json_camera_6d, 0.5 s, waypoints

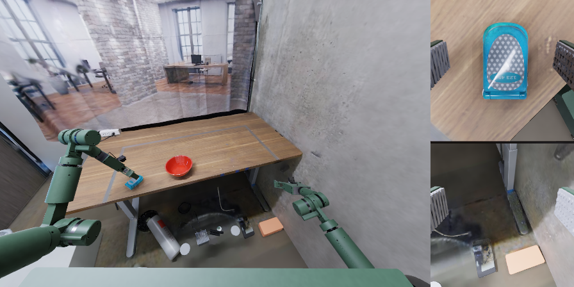R 426 247 900, 1 7 100, 100 2 -1, 85. L -459 172 773, 17 57 81, 87 30 -39, 84. Base. Camera 676, 0 -79 -61
{"right": {"position": [0.426, 0.247, 0.900], "rotation": [0.020, -0.997, 0.069, 1.000, 0.020, -0.009], "gripper": 0.085}, "left": {"position": [-0.459, 0.172, 0.773], "rotation": [0.460, -0.769, 0.443, 0.872, 0.296, -0.390], "gripper": 0.084}, "base": [0.000, 0.000, 0.000]}

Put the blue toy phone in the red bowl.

{"right": {"position": [0.426, 0.247, 0.901], "rotation": [0.020, -0.997, 0.069, 1.000, 0.020, -0.009], "gripper": 0.085}, "left": {"position": [-0.458, 0.212, 0.797], "rotation": [0.461, -0.770, 0.440, 0.871, 0.298, -0.391], "gripper": 0.085}, "base": [0.000, 0.000, 0.000]}
